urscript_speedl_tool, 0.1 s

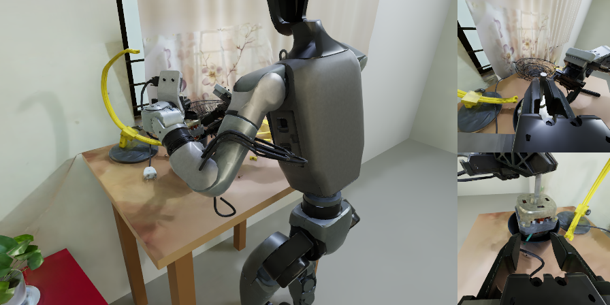R -66 337 769, -83 34 -44, -47 0 89, 46. L -108 261 755, 25 12 96, 97 -3 -25, 8. Camera 461, 0 47 88, 100 0 0

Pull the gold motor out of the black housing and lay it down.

speedl(in_tool([0.000, 0.000, 0.000, 0.00, 0.00, 0.00]), a=5) # right
rq_move(116) # right
speedl(in_tool([0.134, -0.001, -0.016, -0.03, -0.01, -0.02]), a=5) # left
rq_move(255) # left
